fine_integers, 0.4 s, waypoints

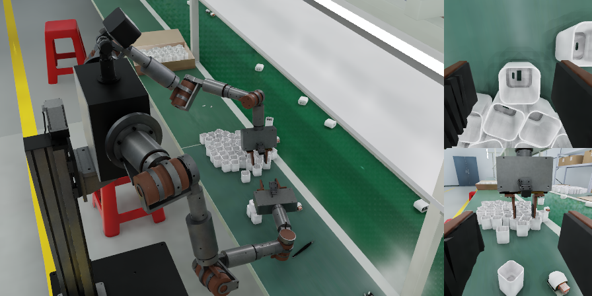R 475 -120 149, 23 97 0, 97 -23 0, 50. L 549 118 76, -4 -21 -98, -98 17 0, 48. Camera -241 -1458 1342, 30 77 -56, 93 -37 0
47524,-12006,14930,-13805,-10917,-13796,5002,54907,11751,7617,19066,-22713,2064,4756

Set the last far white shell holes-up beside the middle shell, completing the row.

47502,-12010,14903,-13802,-10930,-13799,5000,54652,11509,4957,19163,-22621,2092,4738
